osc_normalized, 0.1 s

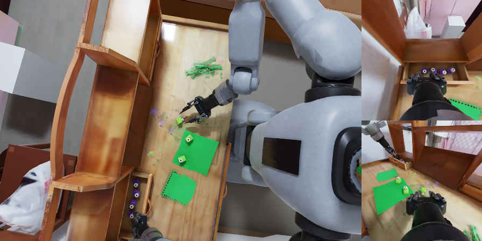R 313 -82 40, 67 46 -58, 60 -80 5, 42. L 479 343 37, 50 -3 -87, -6 -100 0, 32. Camera 321 -28 992, 0 -4 -100, -99 -11 0

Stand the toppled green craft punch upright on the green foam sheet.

[0.024, 0.009, -0.022, 0.000, 0.000, 0.000, 0.17, -0.011, 0.000, 0.093, 0.002, 0.006, -0.001, 0.35]
